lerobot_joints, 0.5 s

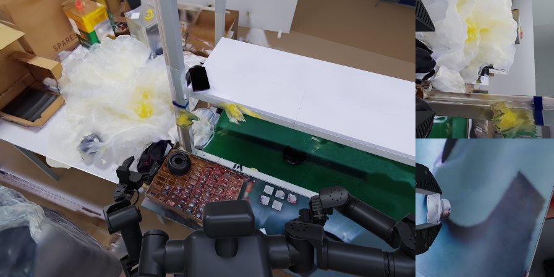R joints -49 -119 72 -141 34 -44 54, 159 -382 86, 1 -5 -100, 16 99 -5, 44. L joints 3 14 34 -144 7 62 -43, 485 337 250, 93 -26 -26, -28 -96 -3, 108. Camera -156 47 1299, 57 -1 -82, -5 -100 -2
{"right_j1.pos": -48.7, "right_j2.pos": -118.8, "right_j3.pos": 71.6, "right_j4.pos": -140.5, "right_j5.pos": 34.1, "right_j6.pos": -44.4, "right_j7.pos": 54.1, "right_grip.pos": 41, "left_j1.pos": 2.6, "left_j2.pos": 14.2, "left_j3.pos": 33.6, "left_j4.pos": -143.6, "left_j5.pos": 7.5, "left_j6.pos": 62.3, "left_j7.pos": -43.2, "left_grip.pos": 100}

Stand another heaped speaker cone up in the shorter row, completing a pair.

{"right_j1.pos": -48.2, "right_j2.pos": -120.2, "right_j3.pos": 70.9, "right_j4.pos": -142.1, "right_j5.pos": 39.1, "right_j6.pos": -44.1, "right_j7.pos": 49.1, "right_grip.pos": 31, "left_j1.pos": 2.6, "left_j2.pos": 14.2, "left_j3.pos": 33.6, "left_j4.pos": -143.6, "left_j5.pos": 7.5, "left_j6.pos": 62.3, "left_j7.pos": -43.2, "left_grip.pos": 100}
